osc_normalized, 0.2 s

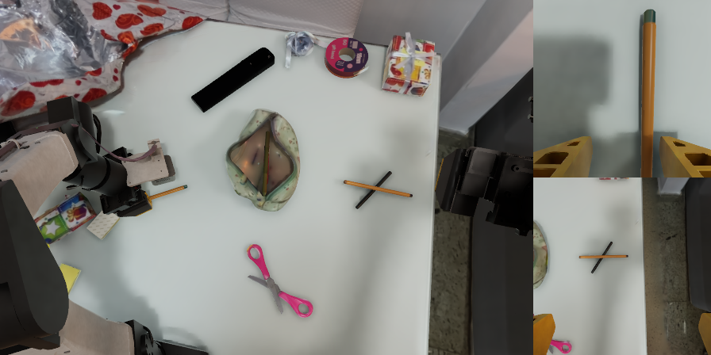R 278 -223 322, 51 -1 -86, -1 -100 0, 94. L 282 274 16, 15 -24 -96, -86 -51 0, 42. Camera 97 -1 701, 35 7 -93, 19 -98 0

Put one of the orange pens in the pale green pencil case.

[0.000, 0.000, 0.000, 0.000, 0.000, 0.000, -1.00, -0.002, 0.002, -0.001, -0.004, 0.005, 0.000, 0.11]
